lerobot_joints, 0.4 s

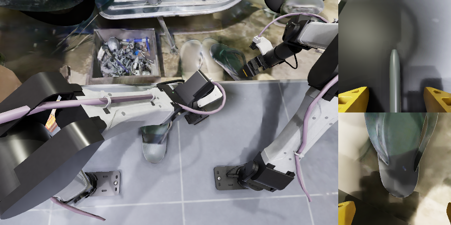R joints -23 136 95 -40 -10 -51, 445 -406 112, 22 11 -97, 48 -88 0, 94. L joints -55 110 59 -8 5 7, 242 -114 176, 23 -47 -85, -89 -45 0, 55. Camera 55 5 719, 30 -3 -95, -4 -100 2
{"right_j1.pos": -23.4, "right_j2.pos": 135.9, "right_j3.pos": 94.6, "right_j4.pos": -39.9, "right_j5.pos": -10.3, "right_j6.pos": -51.2, "right_grip.pos": 100, "left_j1.pos": -54.7, "left_j2.pos": 109.5, "left_j3.pos": 59.3, "left_j4.pos": -8.1, "left_j5.pos": 5.2, "left_j6.pos": 7.2, "left_grip.pos": 59}

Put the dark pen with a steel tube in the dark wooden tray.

{"right_j1.pos": -23.2, "right_j2.pos": 138.7, "right_j3.pos": 92.7, "right_j4.pos": -37.2, "right_j5.pos": -11.5, "right_j6.pos": -54.3, "right_grip.pos": 100, "left_j1.pos": -54.7, "left_j2.pos": 110.0, "left_j3.pos": 58.8, "left_j4.pos": -8.4, "left_j5.pos": 4.8, "left_j6.pos": 7.1, "left_grip.pos": 58}
